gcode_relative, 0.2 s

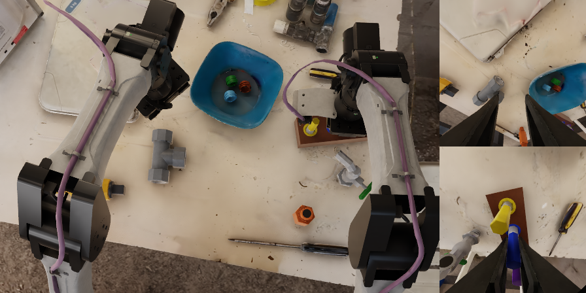R 453 -167 71, -2 0 -100, 100 9 -2, 16. L 426 168 119, 7 -2 -100, 79 -61 7, 40. Camera 142 12 990, 23 4 -97, 17 -99 0

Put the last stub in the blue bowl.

T1 G91 G1 X0.0 Y0.0 Z0.0 A0.0 B0.0 C0.0 S0.0
T2 G91 G1 X-18.6 Y18.2 Z-0.8 A-0.3 B1.2 C5.7 S40.0
